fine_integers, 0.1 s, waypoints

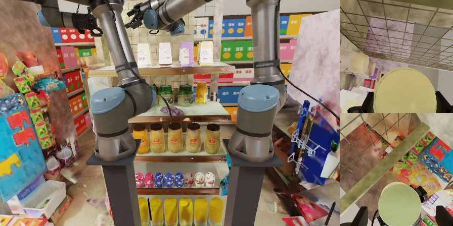R 479 288 245, 30 92 -27, -71 2 -71, 87. L 490 390 238, 40 -91 -5, 18 2 98, 75. Camera -565 2 112, 93 6 -36, 5 -100 -3
47880,28786,24470,-16005,9377,2985,8697,49027,39016,23800,15554,4709,1880,7540

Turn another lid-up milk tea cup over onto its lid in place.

48428,30856,24169,-15910,9412,2938,7360,49022,38981,23821,15634,4703,1921,3486
